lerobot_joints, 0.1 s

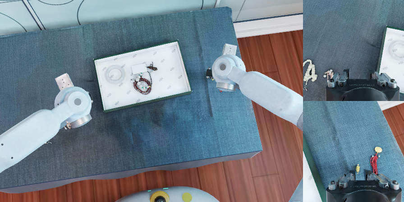R joints -1 45 -55 80 131 -22 58, 549 -279 27, 26 -8 -96, -34 -94 -2, 20. L joints -12 -41 65 -100 -138 9 -67, 502 222 105, 31 9 -95, 31 -95 1, 41. Camera 133 25 1274, 28 -4 -96, -14 -99 0
{"right_j1.pos": -0.8, "right_j2.pos": 44.6, "right_j3.pos": -54.7, "right_j4.pos": 80.3, "right_j5.pos": 130.8, "right_j6.pos": -21.8, "right_j7.pos": 57.5, "right_grip.pos": 20, "left_j1.pos": -11.7, "left_j2.pos": -41.1, "left_j3.pos": 64.7, "left_j4.pos": -100.3, "left_j5.pos": -138.3, "left_j6.pos": 8.9, "left_j7.pos": -67.2, "left_grip.pos": 39}

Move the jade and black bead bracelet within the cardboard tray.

{"right_j1.pos": 1.5, "right_j2.pos": 42.0, "right_j3.pos": -53.4, "right_j4.pos": 84.4, "right_j5.pos": 133.2, "right_j6.pos": -23.0, "right_j7.pos": 60.5, "right_grip.pos": 19, "left_j1.pos": -12.1, "left_j2.pos": -46.4, "left_j3.pos": 64.8, "left_j4.pos": -96.7, "left_j5.pos": -138.9, "left_j6.pos": 10.4, "left_j7.pos": -68.2, "left_grip.pos": 28}
